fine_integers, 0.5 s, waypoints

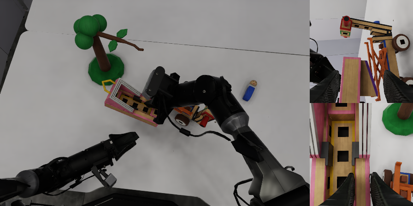R 355 28 210, 8 64 -76, 98 -20 -6, 15. L 241 61 186, 58 -79 -19, -10 16 -98, 49. Camera 108 -23 870, 34 5 -94, 15 -99 0
35501,2774,21030,-20071,-16005,-6754,1519,24066,6062,18573,-6563,20503,-16810,4870

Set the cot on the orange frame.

39893,-5662,21121,-23001,-15304,-6406,0,30400,13585,22090,-13584,18057,-15481,4908
